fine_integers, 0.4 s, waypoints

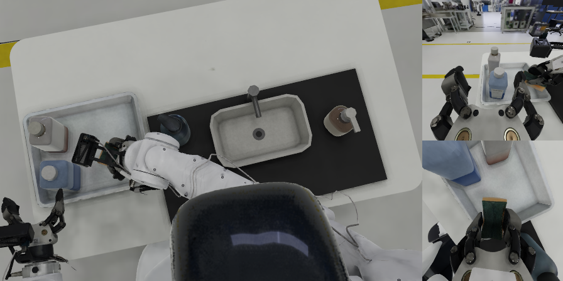R 346 224 98, 22 48 -85, 91 -42 -1, 45. L 277 389 205, 100 1 -7, 1 -100 0, 100. Camera 160 20 1348, 15 -2 -99, -16 -99 0
34587,22382,9838,-23308,-14833,-6580,4531,27657,38900,20508,-22992,-71,-21330,10027

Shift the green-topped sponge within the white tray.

36309,24525,5189,-23327,-14964,-6544,0,27662,38917,20518,-22988,-82,-21331,10154
